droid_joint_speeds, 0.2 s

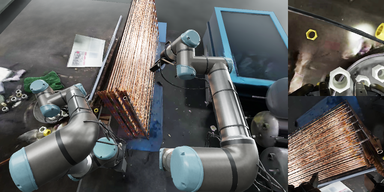R joints 95 -101 101 -108 -66 -51, 457 31 361, 26 43 -87, -86 50 -1, 87. L joints 130 -97 129 -122 -90 30, 209 595 90, 0 0 -100, -17 99 0, 40. Camera -164 45 1037, 51 4 -86, 11 -99 2

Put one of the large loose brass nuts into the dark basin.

[0.00, 0.00, 0.00, 0.00, 0.00, 0.00, 0.00, -0.03, 0.18, -0.19, 0.00, 0.00, 1.02, 1.00]
